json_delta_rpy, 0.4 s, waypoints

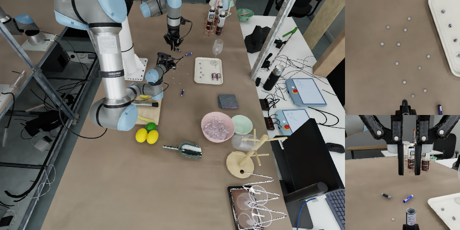R 348 -100 174, 34 88 -35, 93 -36 0, 12. L 358 -69 260, 0 0 -100, 93 -36 0, 17. Camera 417 -1132 1011, -3 57 -82, 100 6 0

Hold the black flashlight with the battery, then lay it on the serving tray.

{"right": {"position": {"x": -0.3, "y": -0.1, "z": 0.0}, "grip": 0.00}, "left": {"position": {"x": 0.8, "y": 5.8, "z": 2.1}, "rotation": {"roll": 0.1, "pitch": 0.1, "yaw": 0.1}}}
